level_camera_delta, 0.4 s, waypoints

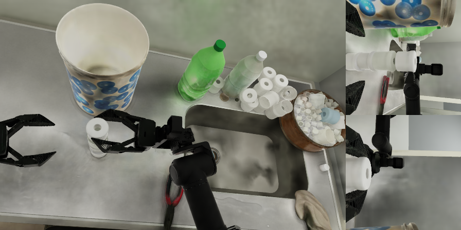R -48 649 233, -99 -16 0, 0 -1 100, 55. L -143 716 219, 96 18 21, 21 0 -98, 78. Camera 984, 23 89 40, 97 -25 0

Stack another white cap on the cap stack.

R500512500500500500489 L500499500499500499501
